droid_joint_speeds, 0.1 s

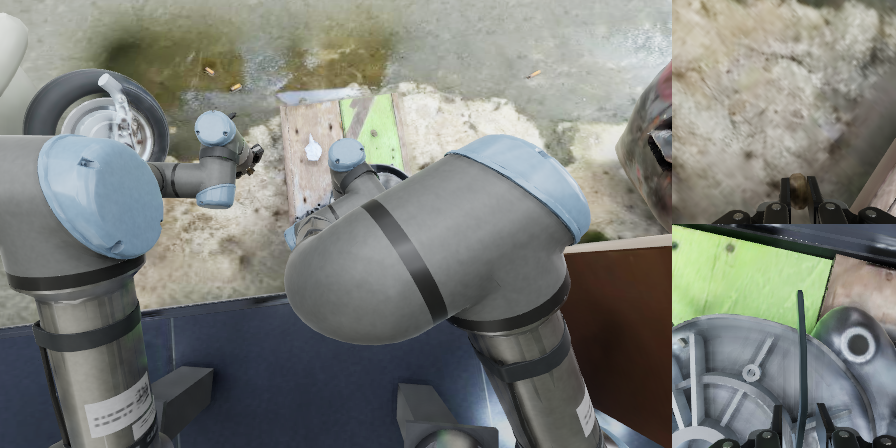R joints -56 -153 -101 -35 98 190, 464 -104 235, -34 -6 -94, -36 93 7, 26. L joints -88 -157 -96 -16 93 -43, 610 204 226, 1 6 -100, 70 -71 -3, 15. Camera 342 -102 1192, 13 4 -99, 6 -100 -4

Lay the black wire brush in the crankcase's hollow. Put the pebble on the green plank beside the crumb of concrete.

[-0.04, 0.17, 0.01, -0.21, 0.00, -0.03, 0.71, -0.36, -0.19, 0.63, -0.55, -0.08, -0.32, 1.00]
